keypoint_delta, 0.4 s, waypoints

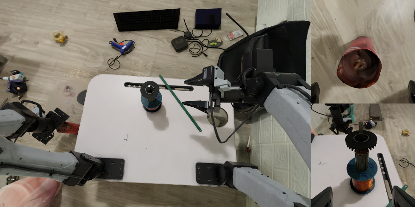R 86 440 154, -94 33 12, 13 1 99, 63. L -461 707 90, -12 99 9, 57 0 82, 98. Camera 871, -2 96 27, 100 2 0

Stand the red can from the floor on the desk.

R500500500499500495500500504 L492572502503502491510502497
